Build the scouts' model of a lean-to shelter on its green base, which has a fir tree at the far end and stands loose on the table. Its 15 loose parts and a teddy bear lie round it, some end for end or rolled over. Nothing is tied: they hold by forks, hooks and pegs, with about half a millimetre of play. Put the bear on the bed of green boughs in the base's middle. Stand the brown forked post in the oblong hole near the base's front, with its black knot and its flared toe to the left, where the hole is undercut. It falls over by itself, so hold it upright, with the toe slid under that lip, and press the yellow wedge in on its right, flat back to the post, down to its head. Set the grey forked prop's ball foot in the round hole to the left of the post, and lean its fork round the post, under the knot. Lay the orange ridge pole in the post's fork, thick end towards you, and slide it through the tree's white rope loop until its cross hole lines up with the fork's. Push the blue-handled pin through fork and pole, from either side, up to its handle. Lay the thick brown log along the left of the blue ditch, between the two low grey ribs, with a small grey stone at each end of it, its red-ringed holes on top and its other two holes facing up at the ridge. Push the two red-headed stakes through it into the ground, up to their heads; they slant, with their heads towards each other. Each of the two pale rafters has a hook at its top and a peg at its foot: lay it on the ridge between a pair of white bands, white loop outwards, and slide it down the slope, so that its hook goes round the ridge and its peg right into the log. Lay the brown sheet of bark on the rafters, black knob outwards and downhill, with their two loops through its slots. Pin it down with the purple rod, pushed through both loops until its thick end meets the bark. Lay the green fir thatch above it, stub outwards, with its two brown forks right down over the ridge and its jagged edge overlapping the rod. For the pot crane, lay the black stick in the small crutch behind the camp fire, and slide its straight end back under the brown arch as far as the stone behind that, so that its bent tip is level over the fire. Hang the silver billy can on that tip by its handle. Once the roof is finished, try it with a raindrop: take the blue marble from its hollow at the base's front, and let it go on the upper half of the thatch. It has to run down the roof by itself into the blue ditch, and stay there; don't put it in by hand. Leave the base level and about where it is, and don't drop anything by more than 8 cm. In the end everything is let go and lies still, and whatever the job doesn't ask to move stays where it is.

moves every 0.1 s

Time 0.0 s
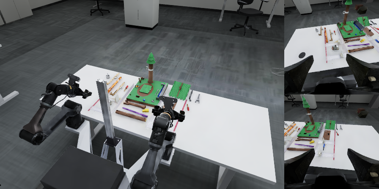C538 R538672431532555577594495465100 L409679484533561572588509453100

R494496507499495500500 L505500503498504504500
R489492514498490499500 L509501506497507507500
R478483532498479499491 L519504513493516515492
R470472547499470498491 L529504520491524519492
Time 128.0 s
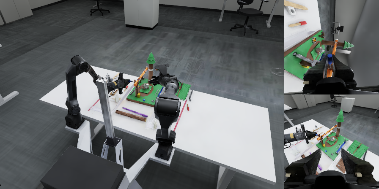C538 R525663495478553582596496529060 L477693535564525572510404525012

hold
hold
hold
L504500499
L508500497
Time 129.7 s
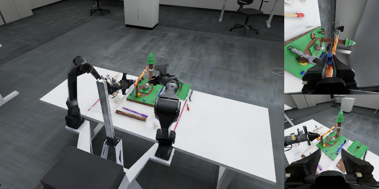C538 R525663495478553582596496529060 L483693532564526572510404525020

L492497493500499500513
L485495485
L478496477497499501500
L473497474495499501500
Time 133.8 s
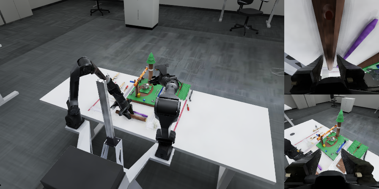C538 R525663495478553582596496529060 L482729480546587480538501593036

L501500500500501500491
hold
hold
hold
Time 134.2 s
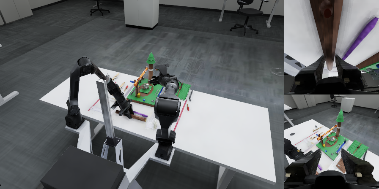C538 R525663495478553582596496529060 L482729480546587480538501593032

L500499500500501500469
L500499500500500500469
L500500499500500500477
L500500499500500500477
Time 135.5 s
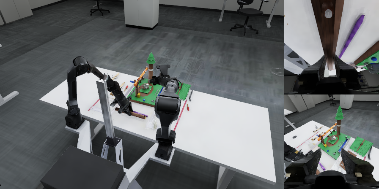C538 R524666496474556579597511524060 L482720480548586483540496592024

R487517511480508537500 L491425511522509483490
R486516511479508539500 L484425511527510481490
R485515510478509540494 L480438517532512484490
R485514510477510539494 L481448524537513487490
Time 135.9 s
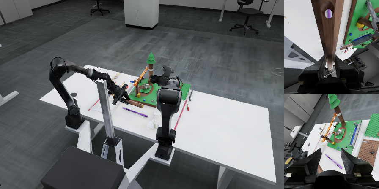C538 R521673499458560569584554504056 L478697483563578499547463580024

R486513509477510539494 L485462533541514493490
R486513509476510538500 L488471538543514497490
R486512508475510538500 L494478542544515501490
R486511508475510538500 L498481543544515503490
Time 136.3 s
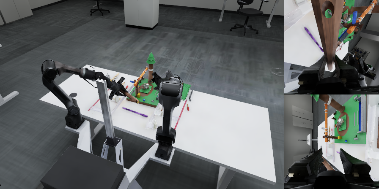C538 R517680502443557559553581474052 L474689493567571521557432547024

R487509508474510537500 L503483542544517506490
R488509508474510537500 L506485541544517508490
R487508507473510536494 L510486538543519509490
R485507506472509536494 L513484536543519509490
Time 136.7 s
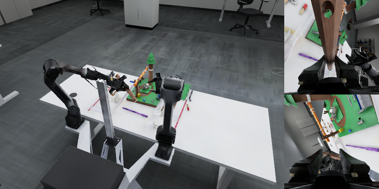C538 R513685504430549552514581443048 L475688504567565537569428501024

R488504506475507532500 L517482531542521509490
R491502505478507529500 L520480528542522508490
R495500504484505522500 L522479522541523508490
R497499503488504517500 L523479518541524508490
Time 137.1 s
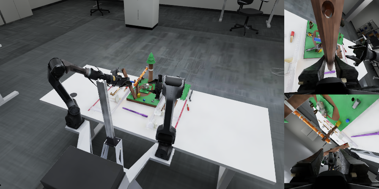C538 R511687506422539548486564425047 L480686512571555545571446455024

R498496502494501510500 L525481512540525508490
R498495501498499505500 L526482507539526507490
R498494500500498503500 L527484502538528507490
R498495499 L527485499538529506490
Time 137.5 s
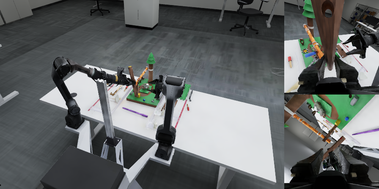C538 R511687506421537548481560422047 L487684514578546542556478420024

R498496499 L527486495537529505490
R497496499 L527487492537530504490
R498497499 L525488490536530503490
R499498499 L524490489536531503490
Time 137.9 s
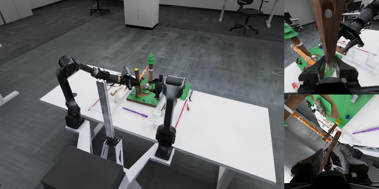C538 R511686506420536547481560422047 L494683512587539529525516405024

L521493488535531502490
L519495488534531502490
L515497489529529501490
L511498490526526500490
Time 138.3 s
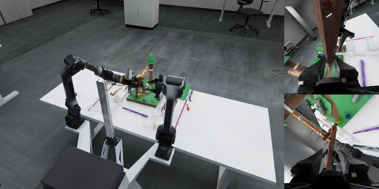C538 R511686506419536547481560422047 L500684509593536511492549413024

L507498492519520499490
L504497494514515498490
L502495497507508498490
L502493499503504497490
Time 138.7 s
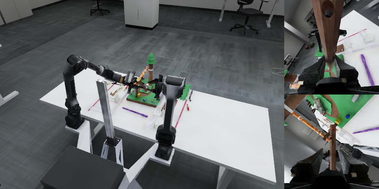C538 R511686506419536547481560422047 L501685507593536501478560423024

L502493501501502497490
L502493502501501497490
L501493502
L501493502
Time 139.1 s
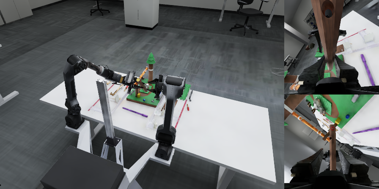C538 R511686506419536547481560422047 L501685507594535500477561424024

L501493502
L501495501
L500497501
hold
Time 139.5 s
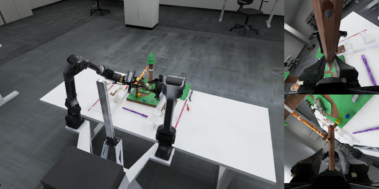C538 R511686506419536547481560422047 L501684507594534500478561424024

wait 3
R493502504501501499500
R487505507
R485506510
R485507510
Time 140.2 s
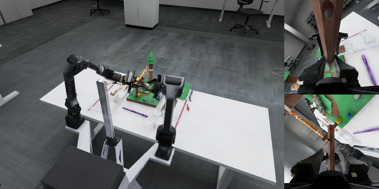C538 R508688507419536547482561423047 L501684508594534500478561424024

R491505507
R493503507
R493503507
R493503508502501499500
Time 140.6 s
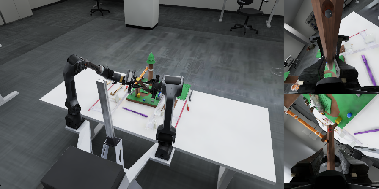C538 R505689509419536547482561423047 L501684508594534500478561424024

R492503508
R492503507
R493503507
R495502505500502500485
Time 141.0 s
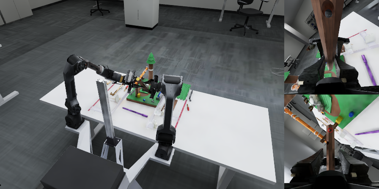C538 R503690510419535547482561423043 L501684508594534500478561424024

R497501504500502500485
R499500503500501499492
R499501503
R499501503
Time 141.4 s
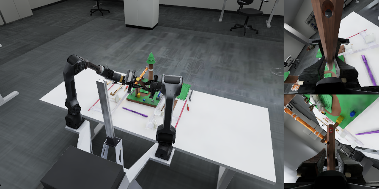C538 R503690511420535548481562423032 L501684508594534500478561424024

R499501502
R499501501500501500468
R499500501500501500468
R499500500500500500478
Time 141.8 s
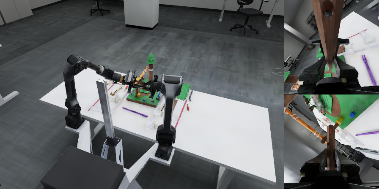C538 R503690511420536548481562423024 L501684508594534500478562424024

R499500500500500500478
R499500500500500500478
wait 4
L501500499500500500507
hold
L500500500500500500517
L500500501499499500517
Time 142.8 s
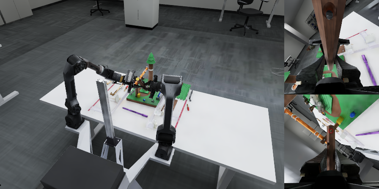C538 R502690511420536548482562423024 L501683508594533501479561424034

L500500501500500500510
R502499500
R502499500
R502499500
R502499500 L490498499
R502499500 L479495499
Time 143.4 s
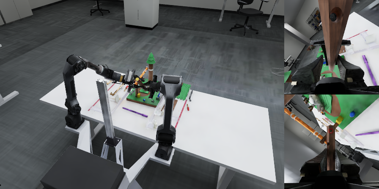C538 R502690511420536548482562423024 L500682508595533501480562424040

L472491504500498501500
L469491508501496501500
R498498498502496496490 L473484530504485498500
R497497498504492492490 L475478550508475496500
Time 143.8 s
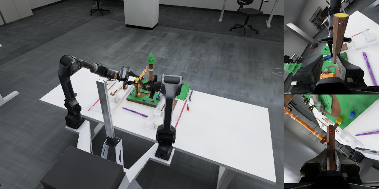C538 R502690511420537547484562423024 L492676514595530510488565425040

R498495498507485482490 L471477567509466497500
R499493499510480475490 L464477578508459498500
R504495503511478468490 L451484577503456501507
R509497506511477463490 L441490573498455503507
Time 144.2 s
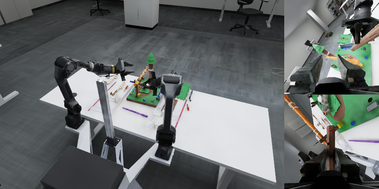C538 R504689512424554536517570430024 L480667537582524551521571433044

R518501513510479460490 L432500558490457505506
R527506519509481458490 L429508544485460505500
R535514529508484457490 L437517522478467504505
R539519536507486456490 L446523504473474503500
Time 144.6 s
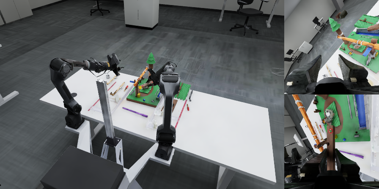C538 R513691519448581527561558446024 L459669550553538576547561436051

R542529547505489456490 L465523487471484500505
R529522535503493470490 L482516482477493498500
R530528539503494469490 L492514473476498495500
R530531547505493467490 L507505459474506488500
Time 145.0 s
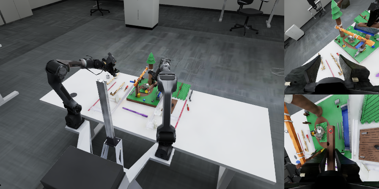C538 R525701531478595524583531454024 L452674543547557568556540428055

R535535558506492461490 L519497447471511482500
R533530553507494465490 L529484445477517480505
R528522546508495470490 L533475448482518479505
R515516532508497481490 L526475460489515482500
